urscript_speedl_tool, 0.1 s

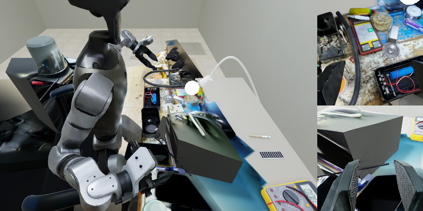R 22 401 206, 83 28 49, 49 7 -87, 37. L -20 406 739, 75 60 -27, -28 -8 -96, 76. Camera 577, 0 68 73, 100 -1 0

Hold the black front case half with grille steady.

speedl(in_tool([-0.036, -0.045, 0.027, 0.21, -0.11, -0.06]), a=5) # right
rq_move(255) # right
speedl(in_tool([-0.014, -0.016, 0.041, 0.06, -0.07, -0.05]), a=5) # left
rq_move(20) # left
